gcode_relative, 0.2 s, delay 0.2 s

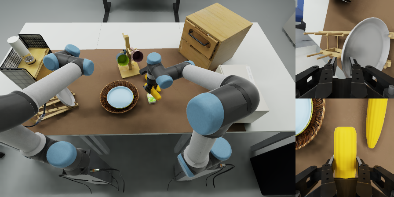R 423 -77 124, -1 0 -100, 57 -82 0, 39. L 408 522 202, -28 59 -76, 32 -69 -65, 25. Camera -193 -9 1022, 52 -3 -85, -4 -100 1

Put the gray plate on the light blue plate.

T1 G91 G1 X0.0 Y0.0 Z0.0 A0.0 B0.0 C0.0 S0.3
T2 G91 G1 X-0.9 Y2.1 Z6.8 A0.2 B-0.1 C-0.3 S0.5
